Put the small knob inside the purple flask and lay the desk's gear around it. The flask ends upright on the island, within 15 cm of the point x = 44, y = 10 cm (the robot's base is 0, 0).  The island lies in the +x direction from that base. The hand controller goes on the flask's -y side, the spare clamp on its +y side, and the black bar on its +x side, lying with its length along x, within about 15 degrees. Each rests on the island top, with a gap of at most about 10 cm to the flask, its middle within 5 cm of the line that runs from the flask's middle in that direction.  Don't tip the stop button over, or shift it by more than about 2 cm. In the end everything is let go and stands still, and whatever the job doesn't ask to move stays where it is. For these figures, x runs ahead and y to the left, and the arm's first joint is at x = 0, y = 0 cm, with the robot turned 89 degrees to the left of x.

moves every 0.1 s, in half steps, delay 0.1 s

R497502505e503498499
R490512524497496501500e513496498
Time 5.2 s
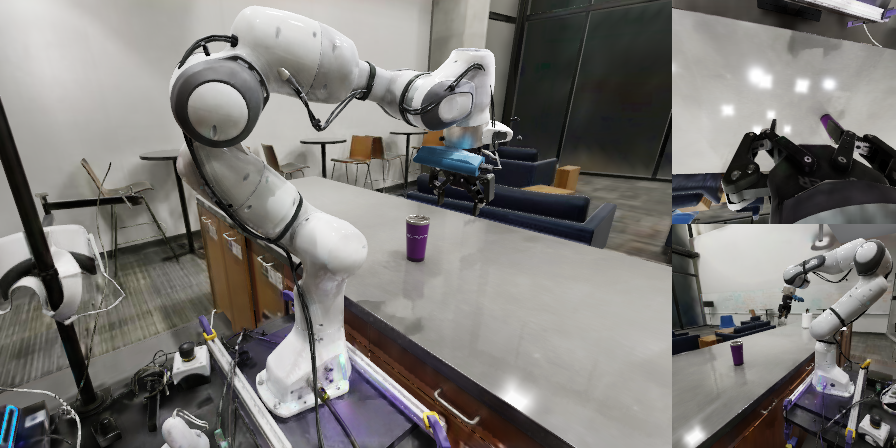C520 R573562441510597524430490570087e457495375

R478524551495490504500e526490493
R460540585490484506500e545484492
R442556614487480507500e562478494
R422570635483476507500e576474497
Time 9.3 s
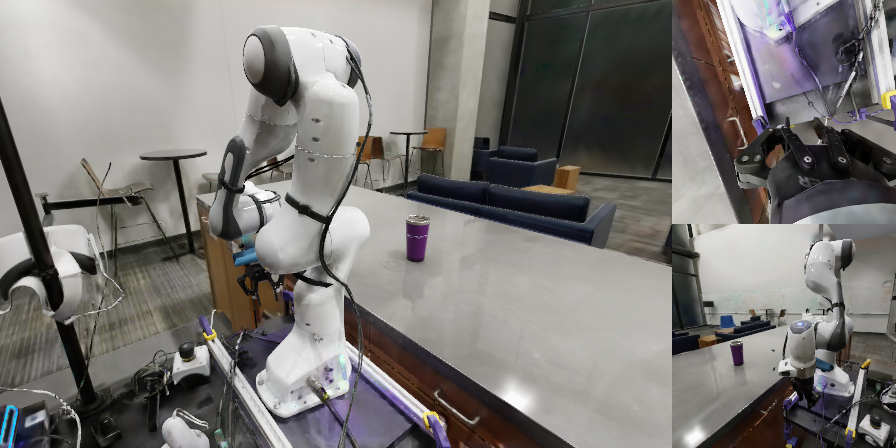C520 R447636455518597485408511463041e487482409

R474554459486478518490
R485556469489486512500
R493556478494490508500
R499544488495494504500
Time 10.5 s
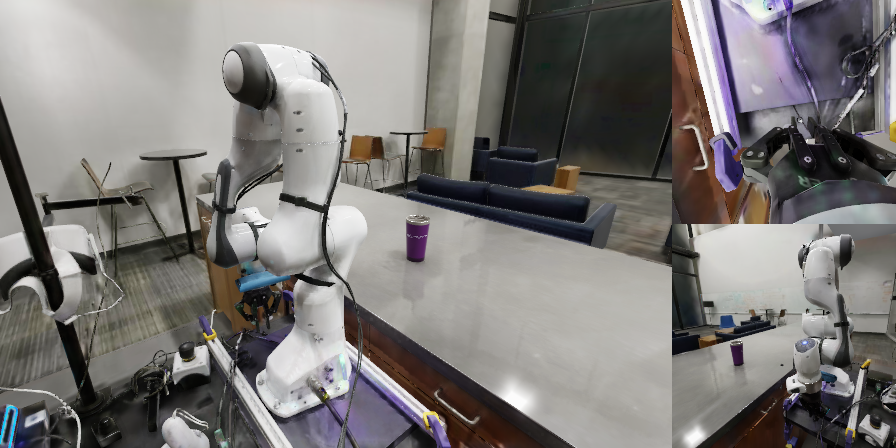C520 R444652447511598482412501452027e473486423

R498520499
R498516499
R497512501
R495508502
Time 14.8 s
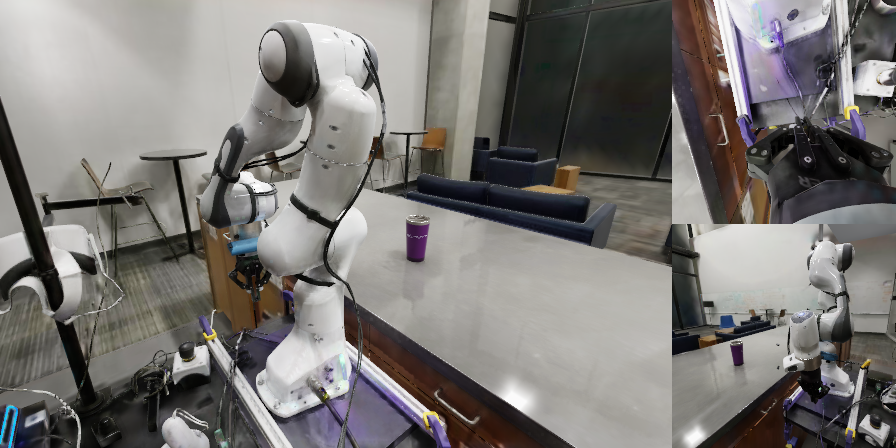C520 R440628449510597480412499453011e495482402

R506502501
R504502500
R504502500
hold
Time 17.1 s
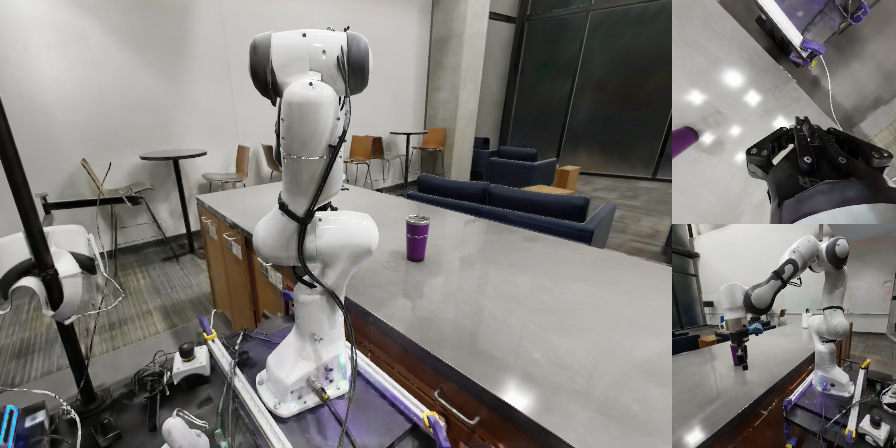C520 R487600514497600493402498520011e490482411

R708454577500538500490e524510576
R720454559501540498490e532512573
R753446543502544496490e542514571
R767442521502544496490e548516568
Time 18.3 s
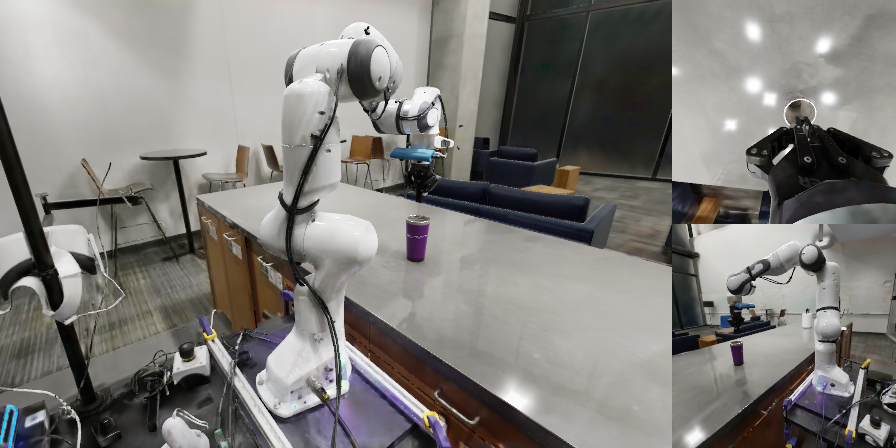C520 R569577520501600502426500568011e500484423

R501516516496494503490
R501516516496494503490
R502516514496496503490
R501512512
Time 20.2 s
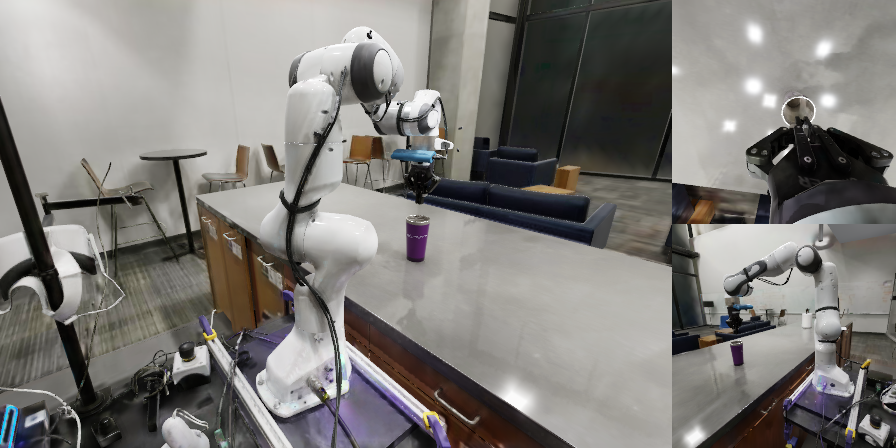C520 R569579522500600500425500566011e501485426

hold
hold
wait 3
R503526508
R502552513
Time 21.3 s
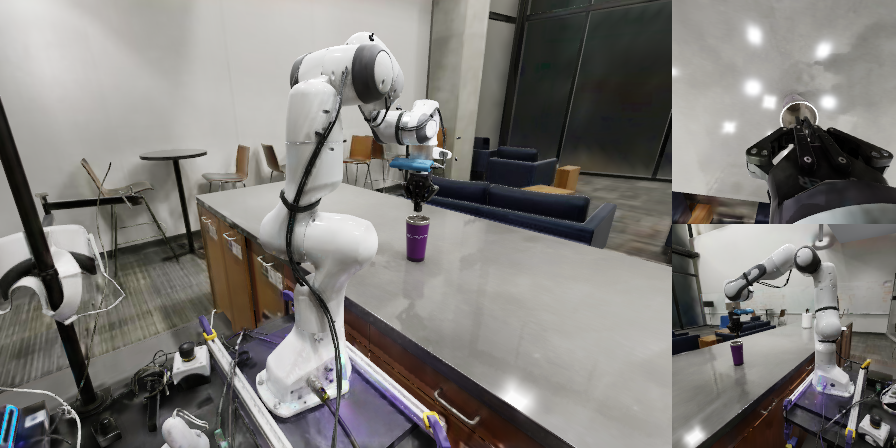C520 R568586521499600499425500566011e502486428

R511550517
R510546515
R510540515
R510536515
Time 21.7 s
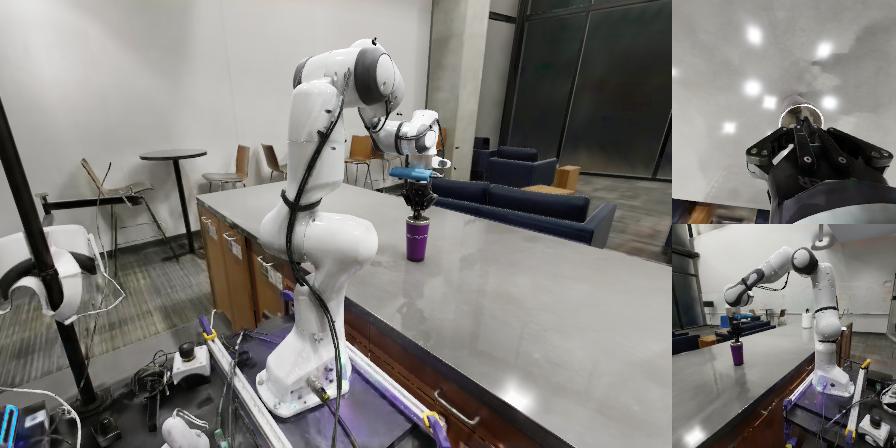C520 R568594522499600499425500566011e503487431

R510526515
R510526515
R509526514
R509524514
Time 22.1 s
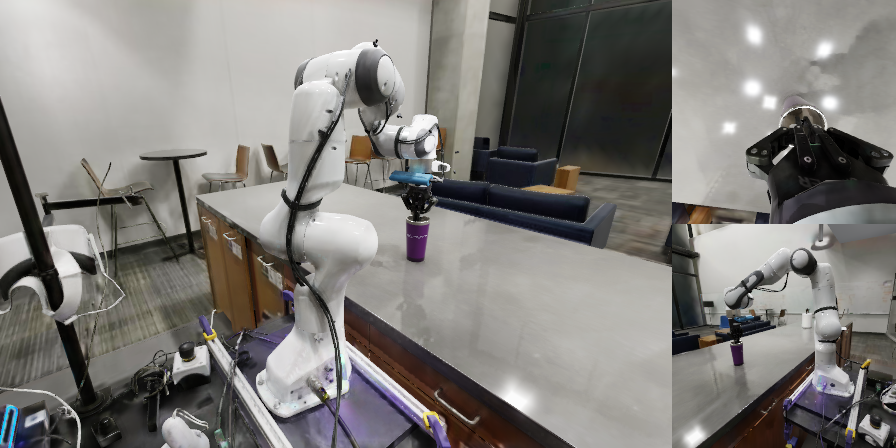C520 R568597522499600499425500566011e504487432

R509526514
R510528515
R510526515
R509522514
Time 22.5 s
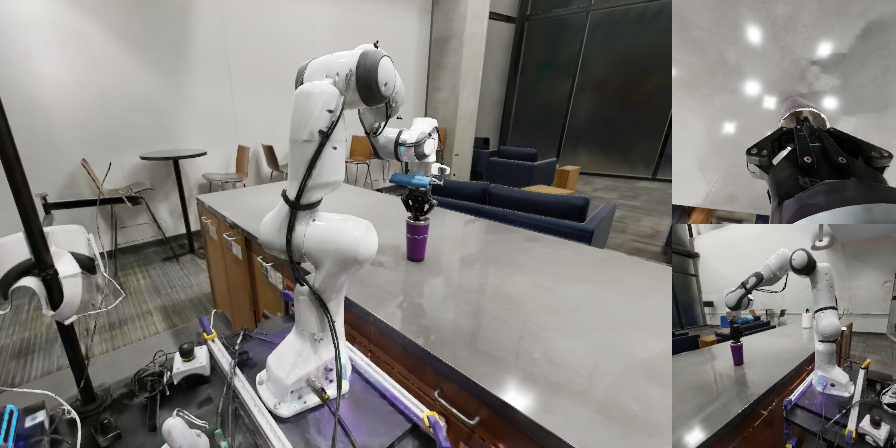C520 R568599522499600499425500567011e504488432

R509516514
R509512514
R509510514
R509510514
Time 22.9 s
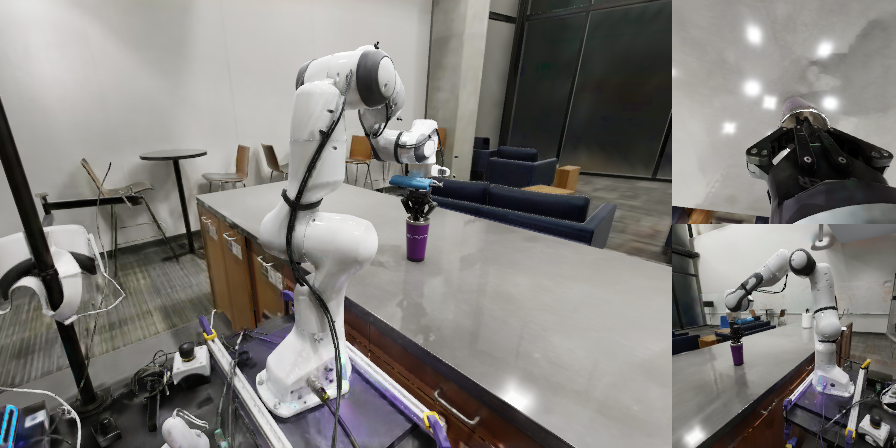C520 R568600522499600499425500566011e504488433

R508510511
R506508510
R503504506
R503500504
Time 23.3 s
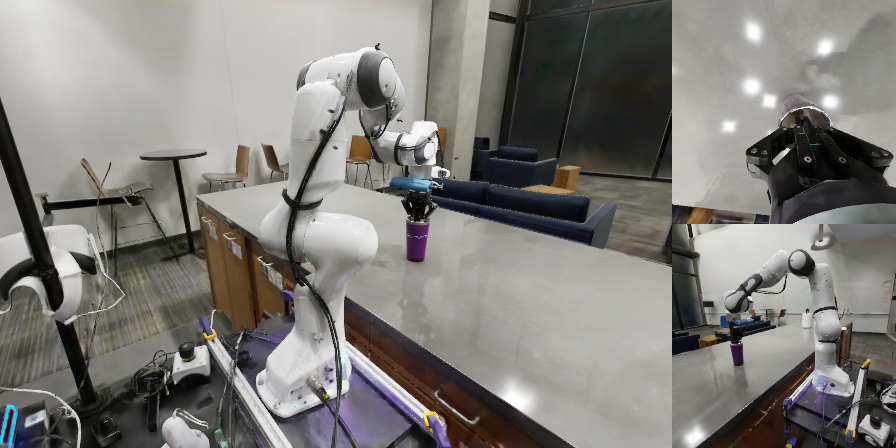C520 R569602523500600500425500566011e504488434

R503496504
R503496504
R501496503
hold
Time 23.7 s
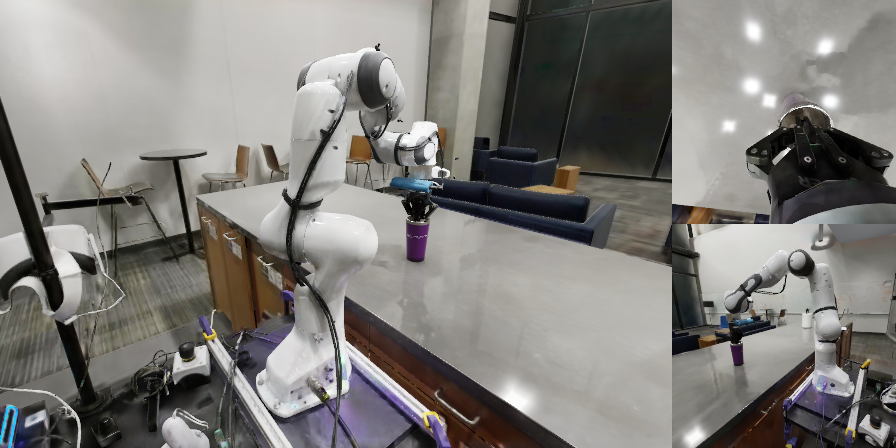C520 R569601524500600500425500566011e505488434

hold
hold
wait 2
R501500498500500500514
R501500498500500500509
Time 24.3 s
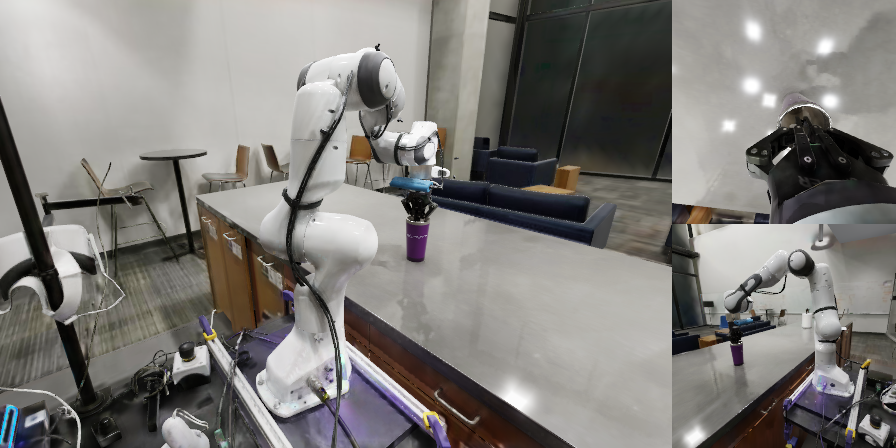C520 R569601524500600500425500566011e505488434

R501500498500500500509
hold
hold
hold
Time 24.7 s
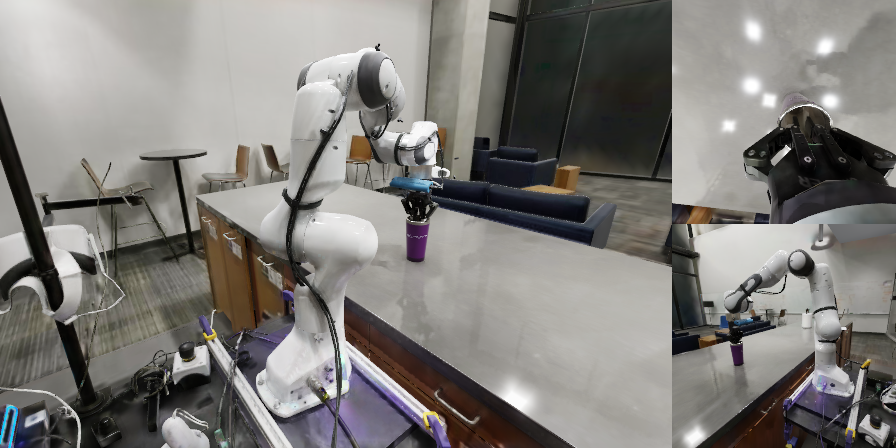C520 R569601524500600500425500566020e505488434

hold
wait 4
R499456497
R499412497
R492388494500498500500
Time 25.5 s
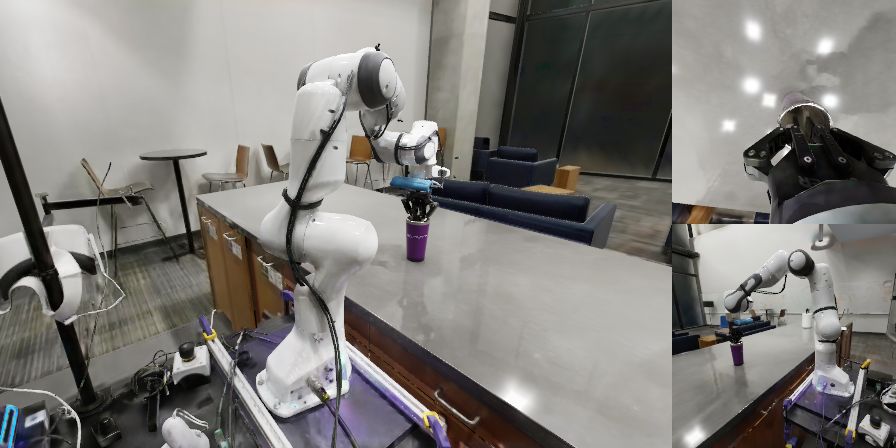C520 R570600524500600500425500566020e504488433

R484378487498496499500
R457410471498486499500
R434444458496476498500
R420474451496470498500
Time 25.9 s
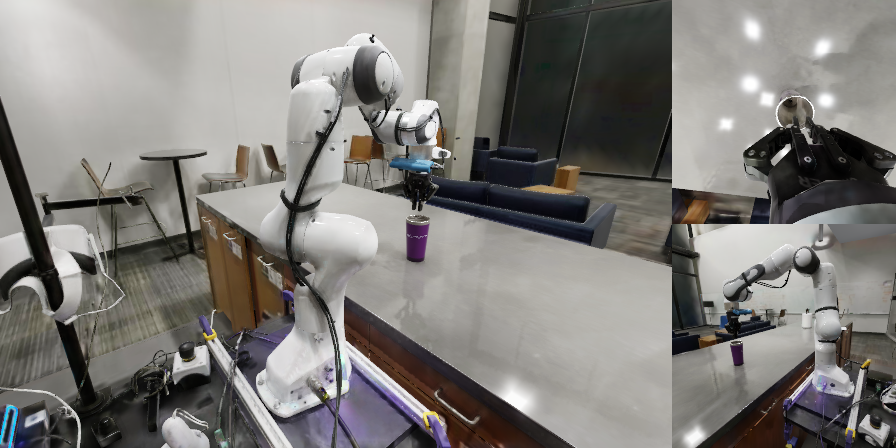C520 R567585525499600502423498563020e502486428

R408494443495468497540
R404504438496466498540
R402506437497466496540
R403506435499466497538
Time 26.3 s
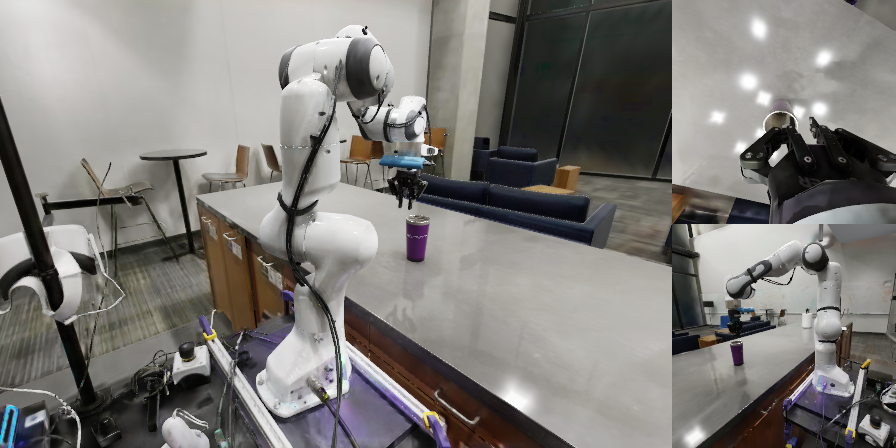C520 R555583520498600500414498550036e497484420

R404506438500466496529
R407506440503466495520
R408506443503466495511
R409506445503466495500
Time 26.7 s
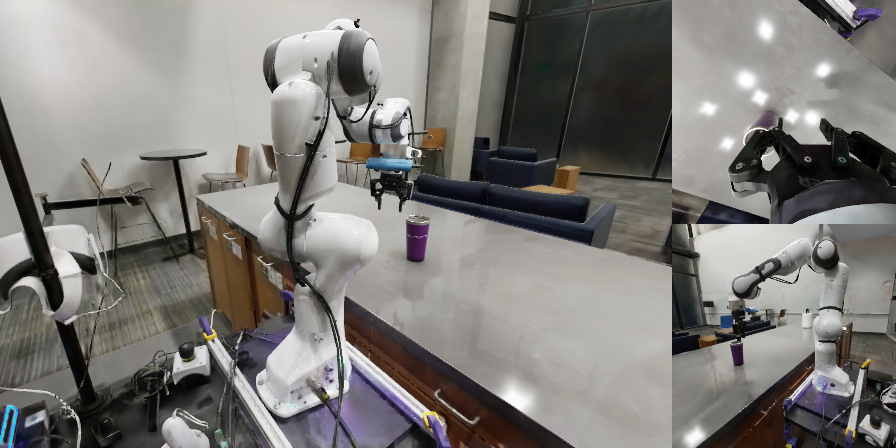C520 R541584513497600498406498535069e493482411

R411508446505466494500
R411508446505464494500
R411508446505464494500
R412508447505466494500
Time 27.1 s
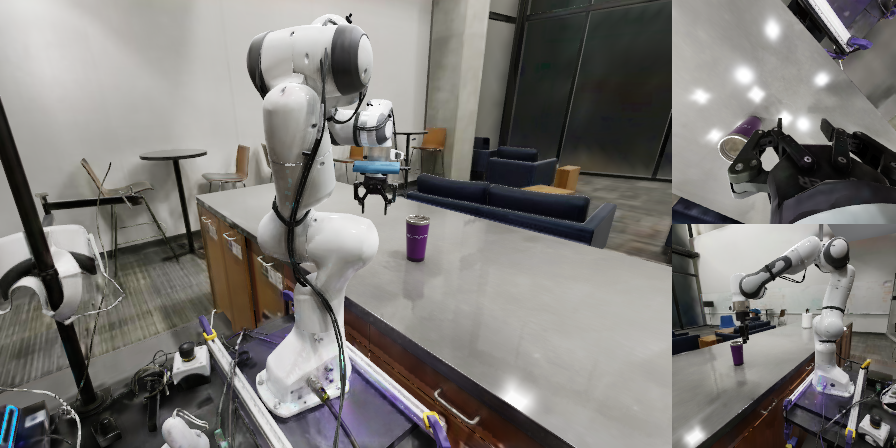C520 R527585507497600497402498518070e489482401

R413508450507466495500
R413510450507466495500
R415510451506466497500
R412510452506466497500
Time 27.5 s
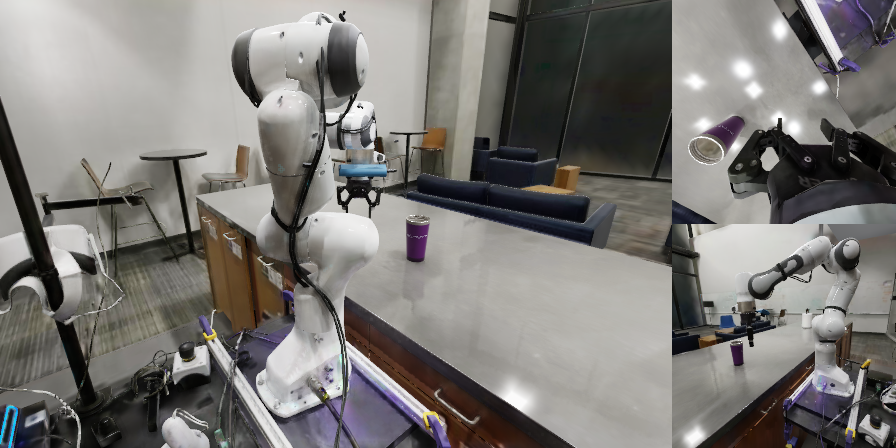C520 R515586502498600497400498503070e487483393

R412508452508464497500
R412508452507466499500
R409508450507466499500
R406508451506466501500
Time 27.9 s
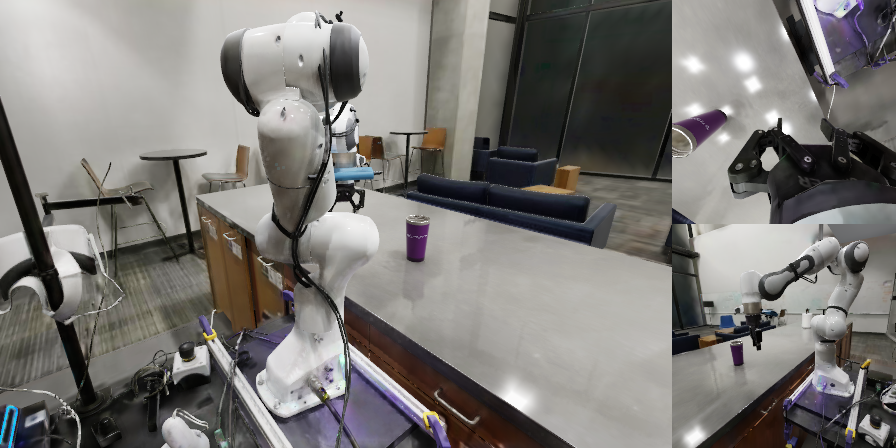C520 R501588495500600497401500483070e486485383

R407508449506466501500
R408508447505466503500
R409508445505466503500
R409508445504466502500
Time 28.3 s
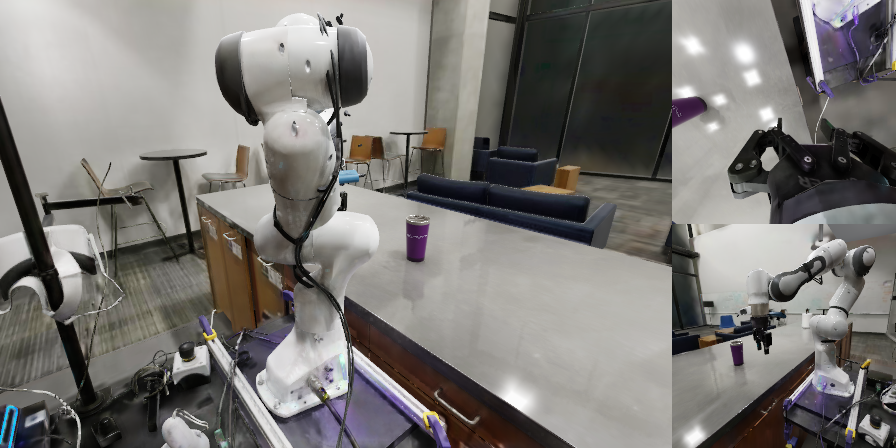C520 R488589490501600498406500467070e487488376

R411508442504466502500
R410508439503466504500
R413508438503466504500
R415508437501466503500
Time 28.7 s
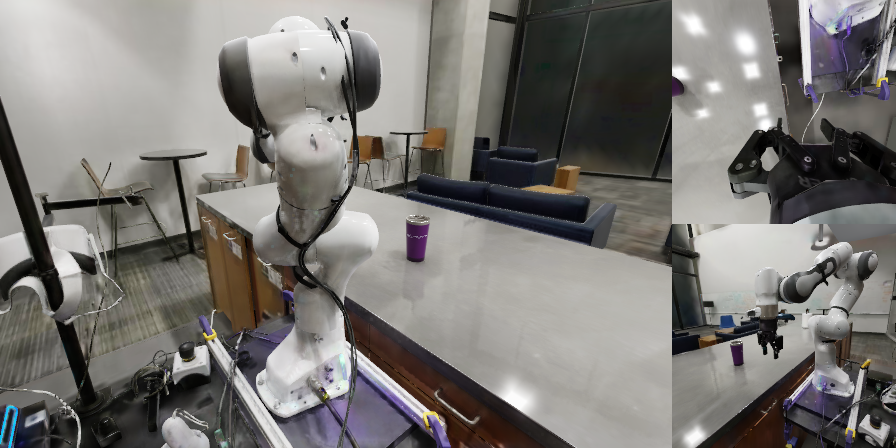C520 R474591484501600499413500451070e490490370

R415508437501466503500
R418508437501466503500
R417508434501466503500e538526461
R420508433501466503500e539526464
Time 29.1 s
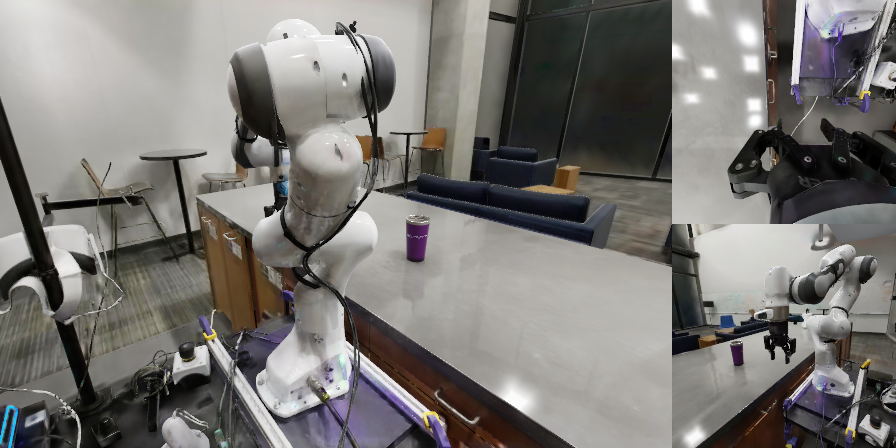C520 R461592476501600499423500436070e495493366

R423508432502466501500
R426508430502466501500
R428510426501466503500
R431510425501466503500
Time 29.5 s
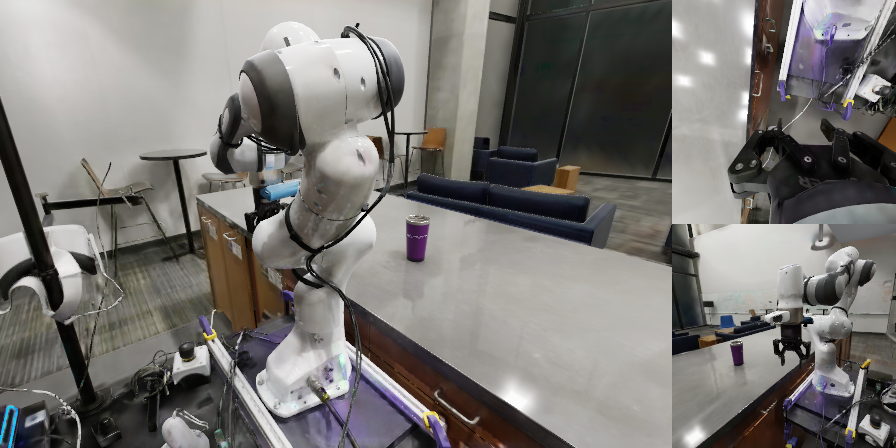C520 R449593468501600499435500424070e499494364

R434510423501466503500
R438510420501466503500
R441508419501468503500
R447508416501468503500
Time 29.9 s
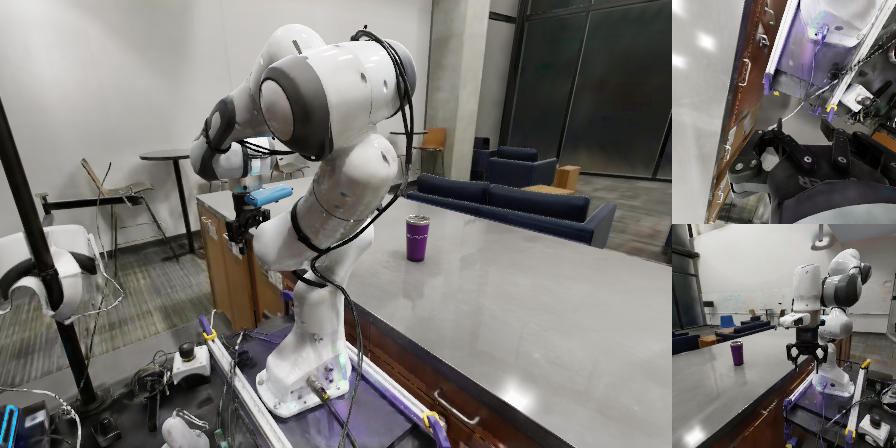C520 R438595458501600499449500414070e504495364

R451508413501466503500
R454508411501466503500
R461506407501466503500
R466504405501466503500
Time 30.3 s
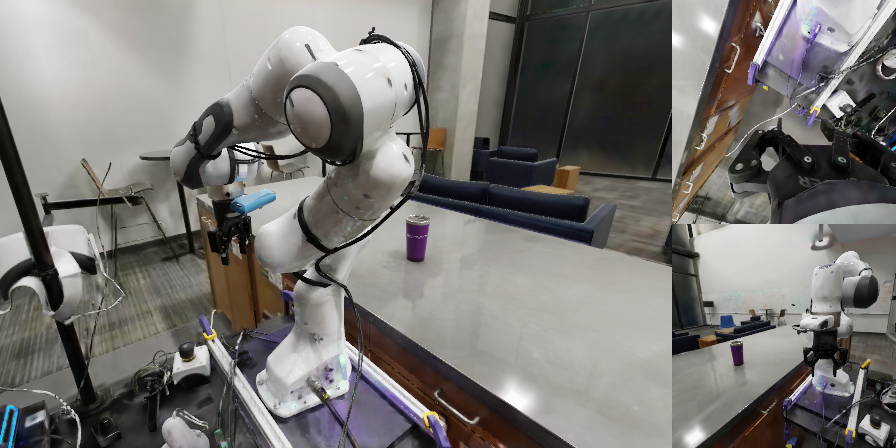C520 R429597446501600499465499406070e510496365

R471502405501466503500
R477502402503466504500
R482502400503466504500e567536492
R487500400501466503500e566536494
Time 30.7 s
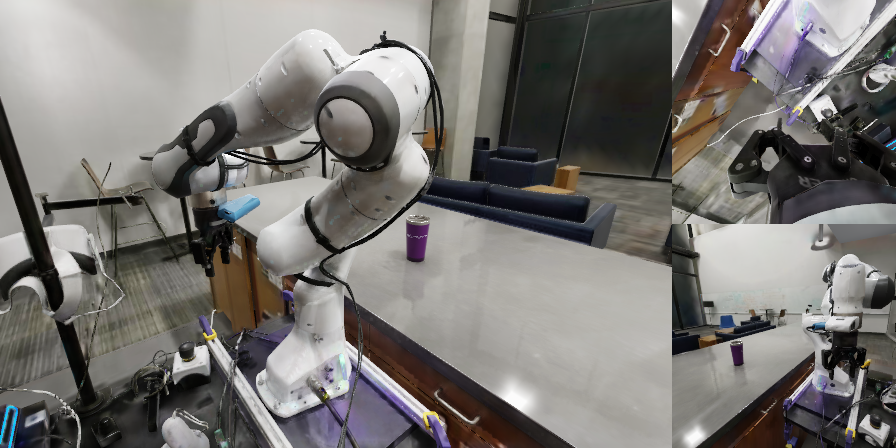C520 R423597432501600499482499402070e517498366

R495500402501466503500
R498500404501468503500
R501500403501468503500
R504504403501468503500
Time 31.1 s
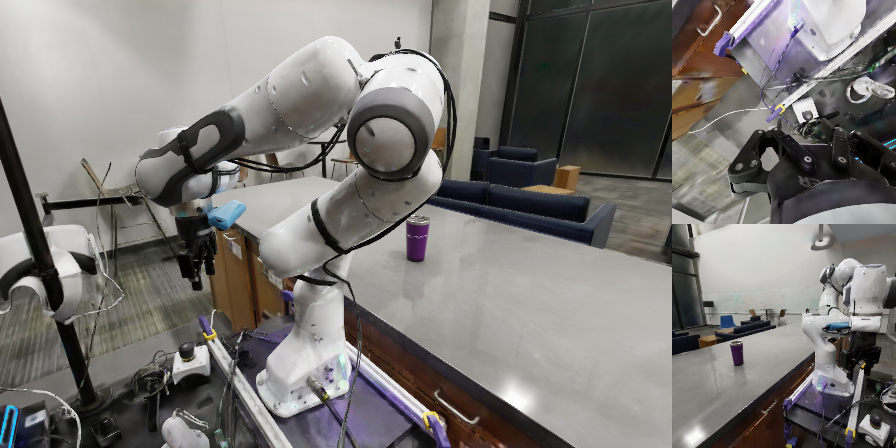C520 R420598418501600499499499400070e524501367

R506508402503468504500
R510510404501468503500
R514514405501470503500
R515516406501470503500e554528522
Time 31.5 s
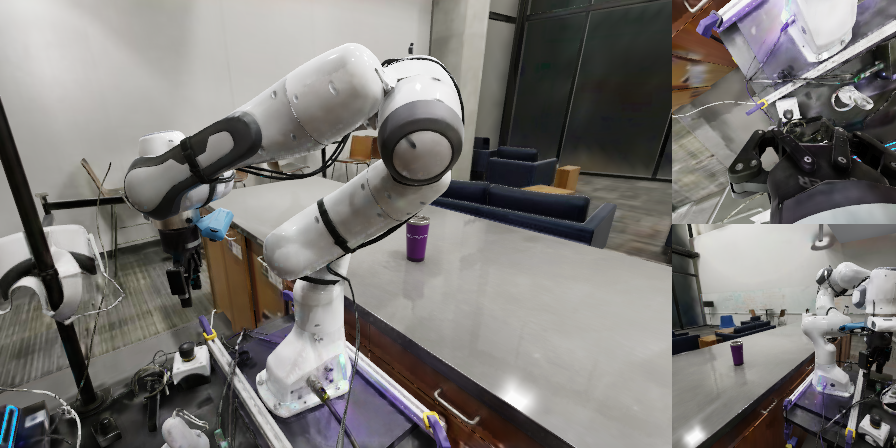C520 R419599403501600500516499401070e530503370

R516518409501470503500e550524522
R520520411501470503500
R521522414500472504500
R520524415500472504500
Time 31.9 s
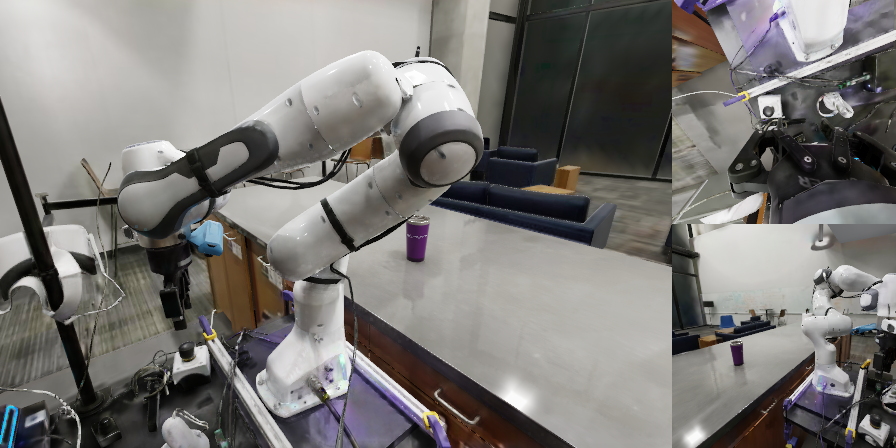C520 R421603388502600500531499405070e535504373

R520528415502472505500
R517532416502472505500
R515534415499472506500
R515534415499474506500
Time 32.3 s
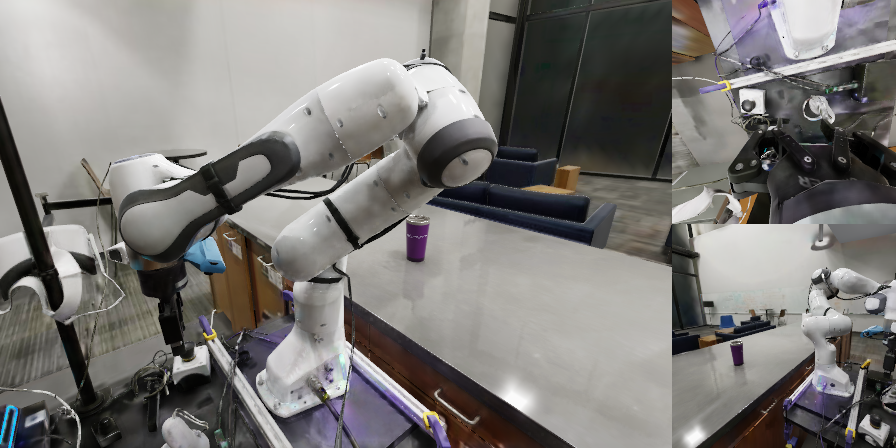C520 R425607375502600501545500411070e538505377

R513532419498476504500e495486522
R510528426498478504500e491486513
R505522435498480504500
R499512454498486504500
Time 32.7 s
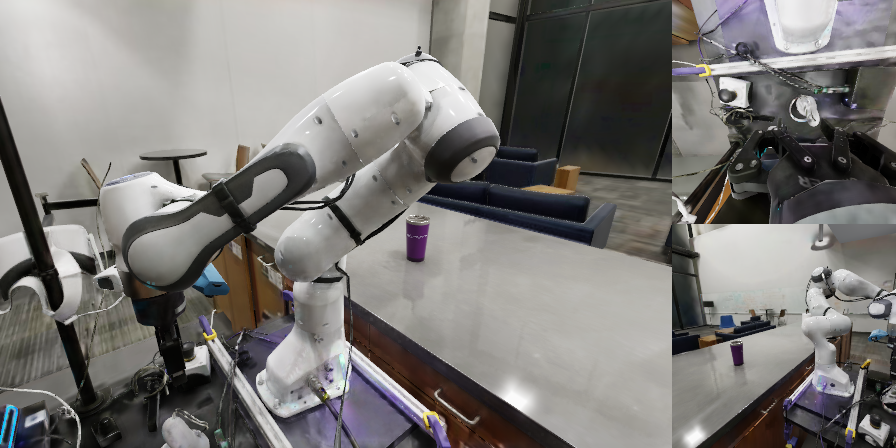C520 R428612364502600501555500417070e538504380

R498508461497490505500
R498506465495490504500
R498508465497492505500
R499506468497492505500
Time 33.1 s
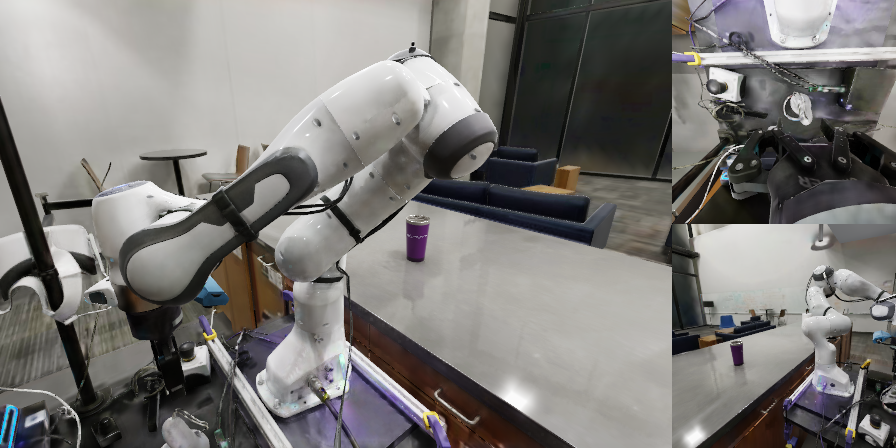C520 R429614359502600501560500420070e536502380

R498506470497492505500
R499504472497494505500e500500500
R499504472497494505500e501502498
R498502474497494505500
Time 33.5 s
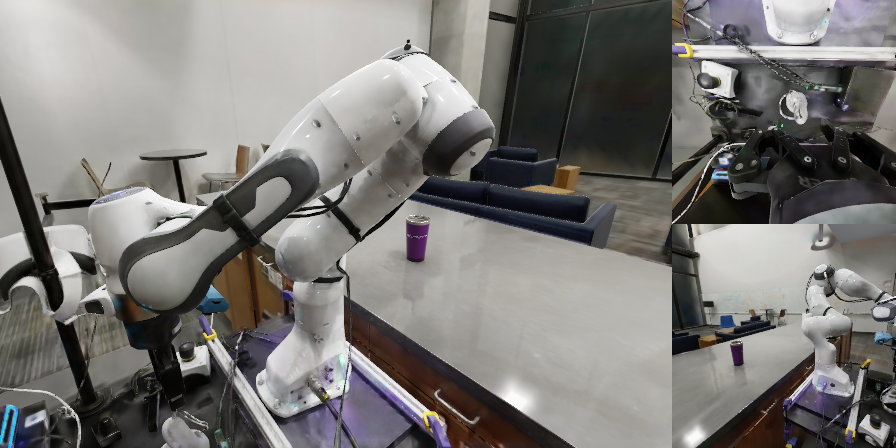C520 R430615355502600501563499422070e535502380

R493500483499496506500
R490496488499498506500
R489496492
R489496492
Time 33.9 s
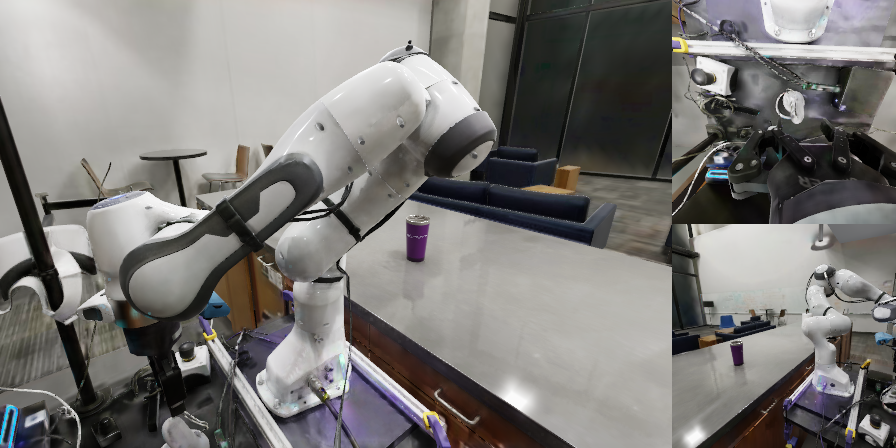C520 R431616353502600501564499424070e536502379

R489496494
R489496494
R491496495
R496498495
